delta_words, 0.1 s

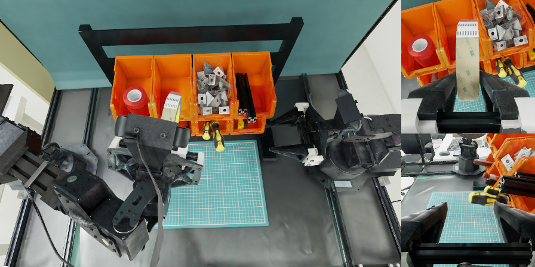R 172 492 217, -99 13 -3, -3 2 100, 60. L -74 384 175, 6 51 86, 98 14 -15, 24. Camera 758, -2 91 42, 100 2 0

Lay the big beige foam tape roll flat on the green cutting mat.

R right 0 tipaway 0 L left 6 down 6 near 31 tipaway 4 cw 8 tipleft 6 close 24
